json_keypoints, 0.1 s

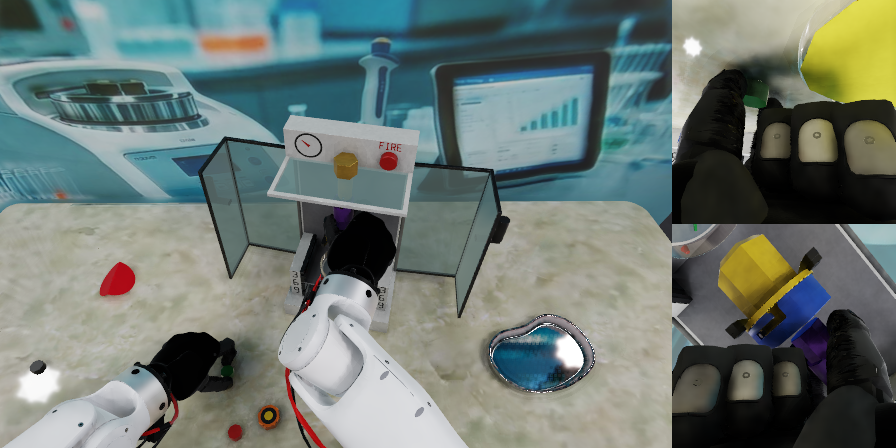R 576 -29 216, 88 43 -18, -44 90 0, 24, tips -35 -109 211, -35 -154 210, -15 -109 143, -2 -110 132, 8 -111 124. L 404 171 12, 11 -61 -79, 98 18 0, 17, tips -21 114 208, -23 152 206, -10 112 139, 3 112 130, 13 114 120. Camera 74 -14 715, 70 0 -72, -1 -100 0
{"right": {"points": [469.7, -80.8, 237.8, 585.4, -48.8, 216.0, 566.3, -9.6, 215.8], "thumb": [-34.7, -109.0, 211.2], "index": [-35.3, -154.0, 209.5], "middle": [-15.4, -109.2, 142.9], "ring": [-2.3, -109.7, 132.0], "little": [8.5, -111.4, 123.7]}, "left": {"points": [390.2, 244.3, 106.0, 421.9, 174.6, 11.7, 385.5, 168.1, 11.6], "thumb": [-21.2, 113.7, 207.9], "index": [-23.0, 152.1, 206.1], "middle": [-9.7, 111.6, 139.3], "ring": [2.6, 112.3, 130.2], "little": [12.9, 113.6, 119.6]}}

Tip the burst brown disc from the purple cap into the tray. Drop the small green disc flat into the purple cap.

{"right": {"points": [459.7, -84.3, 238.4, 572.0, -45.4, 217.0, 560.3, -21.2, 216.9], "thumb": [-34.8, -108.9, 211.3], "index": [-35.6, -154.4, 209.7]}, "left": {"points": [390.1, 244.2, 105.9, 414.2, 173.1, 11.7, 393.1, 169.3, 11.6], "thumb": [-21.3, 114.1, 207.8], "index": [-23.1, 152.2, 206.2]}}
